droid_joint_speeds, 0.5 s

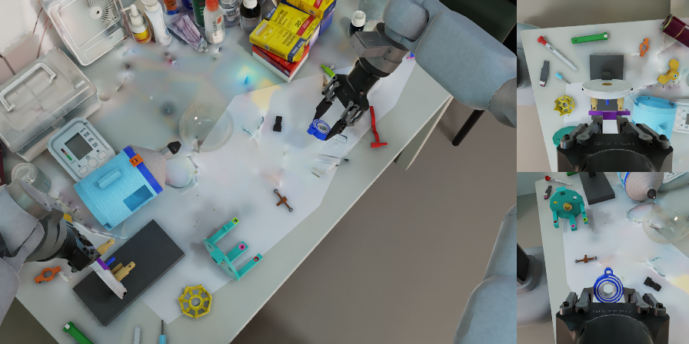R joints 2 31 -60 53 37 9 -79, 481 -395 110, -2 61 -79, 98 -14 -13, 46. L joints -64 -69 123 -95 95 -27 -39, 487 102 246, 2 -17 -98, 99 12 0, 22. Camera 126 24 1280, 28 -21 -94, -59 -81 0

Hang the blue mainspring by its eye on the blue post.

[-0.13, 0.15, 0.08, 0.20, 0.25, 0.00, 0.12, 1.00, 0.00, 0.00, 0.00, 0.00, 0.00, 0.00, 0.00, 1.00]
